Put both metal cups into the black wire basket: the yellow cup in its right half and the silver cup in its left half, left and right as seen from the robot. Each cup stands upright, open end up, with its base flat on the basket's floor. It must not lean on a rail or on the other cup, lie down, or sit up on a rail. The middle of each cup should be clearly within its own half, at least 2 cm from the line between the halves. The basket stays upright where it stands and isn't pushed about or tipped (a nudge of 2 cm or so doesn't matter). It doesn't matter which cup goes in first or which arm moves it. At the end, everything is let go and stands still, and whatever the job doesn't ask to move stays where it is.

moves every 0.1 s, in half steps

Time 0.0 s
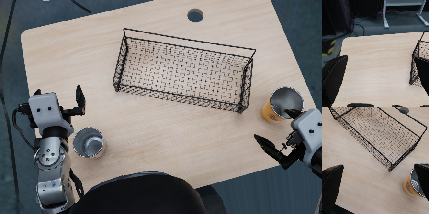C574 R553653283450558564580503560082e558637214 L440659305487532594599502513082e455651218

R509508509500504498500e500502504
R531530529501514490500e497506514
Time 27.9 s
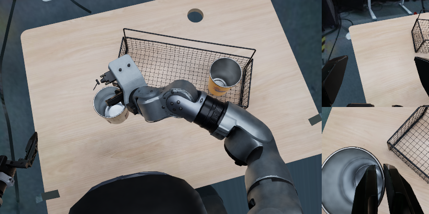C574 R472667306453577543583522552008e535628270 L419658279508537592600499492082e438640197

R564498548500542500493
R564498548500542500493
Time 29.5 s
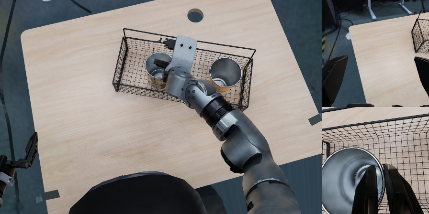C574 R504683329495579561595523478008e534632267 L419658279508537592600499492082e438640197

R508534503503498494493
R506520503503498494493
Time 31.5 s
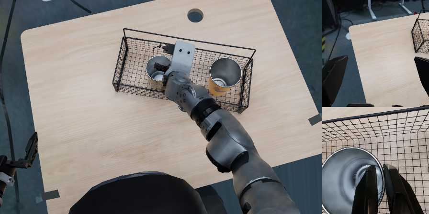C574 R504691331495577563595523480008e527631268 L419658279508537592600499492082e438640197

R507506495
R505504494498500500519
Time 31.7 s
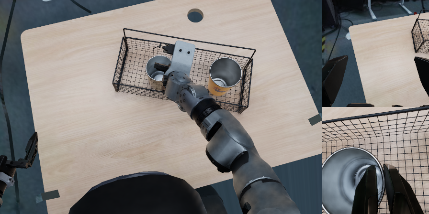C574 R504692330496578562596521480010e527631268 L419658279508537592600499492082e438640197

R505506494498502498519
R496498502502500502513
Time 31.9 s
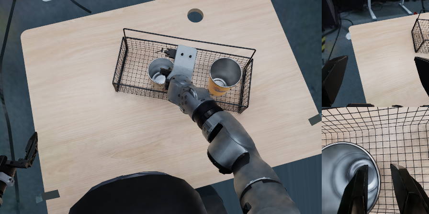C574 R506694328498580560596519479025e528631267 L419658279508537592600499492082e438640197

R491488511506500505500
R493488511506500505500
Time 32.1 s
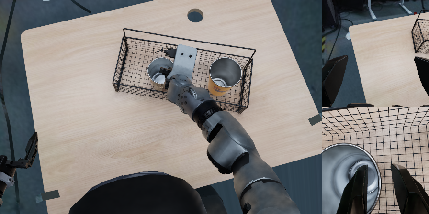C574 R506693329498579561596519479025e527631267 L419658279508537592600499492082e438640197

R493490509
R495492506
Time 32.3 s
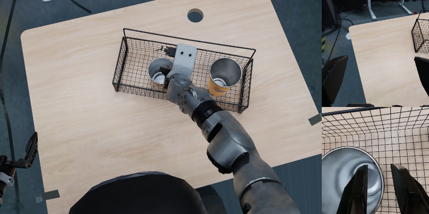C574 R505692330497578562596520479025e528631267 L419658279508537592600499492082e438640197

R494480497500500500507
R495466491500500500507
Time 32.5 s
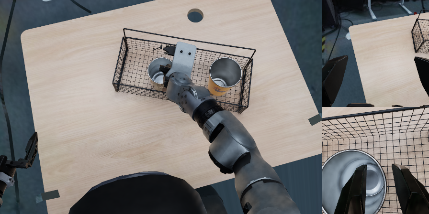C574 R505690330498578563596520479030e529632267 L419658279508537592600499492082e438640197

R490442473498500502540
R482422458498498504540
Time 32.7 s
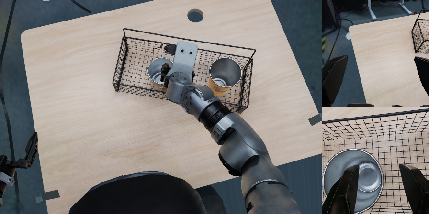C574 R506686328499578563596518479055e534633266 L419658279508537592600499492082e438640197

R477410446499498506536
R474412435499498506517
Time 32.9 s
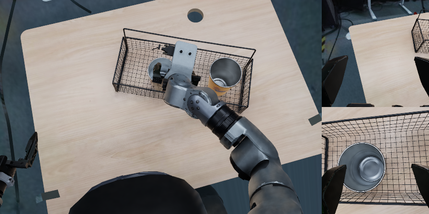C574 R504678323498578563596519480078e539634264 L419658279508537592600499492082e438640197

R480444454500500504506
R490472479
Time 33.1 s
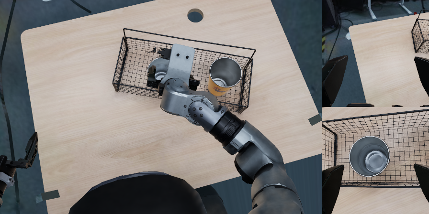C574 R502673319497578563596520481081e541635262 L419658279508537592600499492082e438640197

R501494494
R502502496
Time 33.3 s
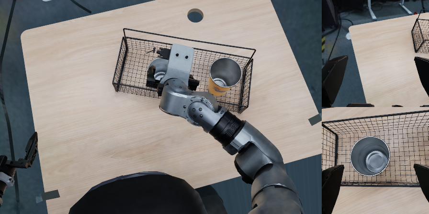C574 R502672319497577564596519481081e541635262 L419658279508537592600499492082e438640197

R502502496
R504504496
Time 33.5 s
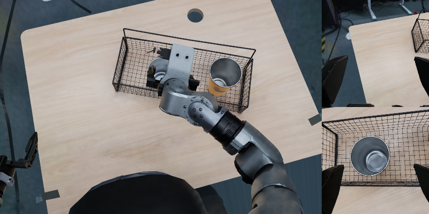C574 R502672319497577563596520480081e541635262 L419658279508537592600499492082e438640197

R502502498
hold
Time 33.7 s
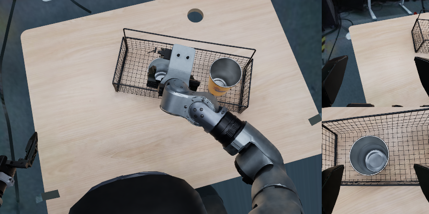C574 R502673319497578563596520480081e541635262 L419658279508537592600499492082e438640197

hold
hold
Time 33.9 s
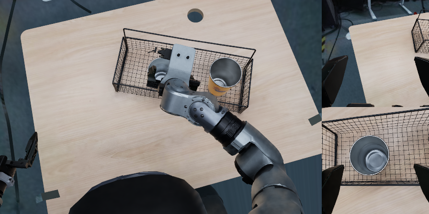C574 R502673319497578563596520480081e541635262 L419658279508537592600499492082e438640197

hold
hold
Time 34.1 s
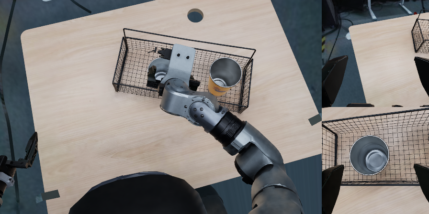C574 R502673319497578563596520480081e541636262 L419658279508537592600499492082e438640197

hold
hold
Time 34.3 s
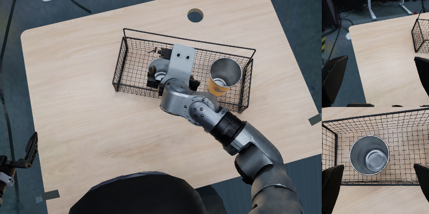C574 R502673319497578563596520480081e541636262 L419658279508537592600499492082e438640197

hold
hold
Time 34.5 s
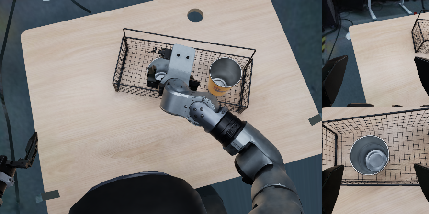C574 R502673319497578563596520480081e541636262 L419658279508537592600499492082e438640197

hold
hold
